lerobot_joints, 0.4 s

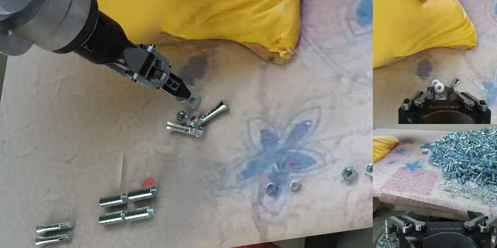R joints -112 77 72 135 20 -33 -39, 297 -330 111, 78 23 -58, 26 -96 -3, 103. L joints 124 77 -42 -74 -127 34 19, 569 227 40, 6 -4 -100, -58 -82 0, 20. Camera 109 -233 710, 46 49 -74, 4 -84 -54
{"right_j1.pos": -112.1, "right_j2.pos": 76.6, "right_j3.pos": 72.4, "right_j4.pos": 135.2, "right_j5.pos": 20.1, "right_j6.pos": -33.2, "right_j7.pos": -39.1, "right_grip.pos": 100, "left_j1.pos": 124.4, "left_j2.pos": 77.0, "left_j3.pos": -41.6, "left_j4.pos": -74.5, "left_j5.pos": -127.2, "left_j6.pos": 34.0, "left_j7.pos": 18.6, "left_grip.pos": 20}

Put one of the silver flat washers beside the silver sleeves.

{"right_j1.pos": -112.1, "right_j2.pos": 76.6, "right_j3.pos": 72.4, "right_j4.pos": 135.2, "right_j5.pos": 20.1, "right_j6.pos": -33.2, "right_j7.pos": -39.1, "right_grip.pos": 100, "left_j1.pos": 120.0, "left_j2.pos": 76.9, "left_j3.pos": -40.0, "left_j4.pos": -84.8, "left_j5.pos": -115.3, "left_j6.pos": 27.1, "left_j7.pos": 21.4, "left_grip.pos": 15}
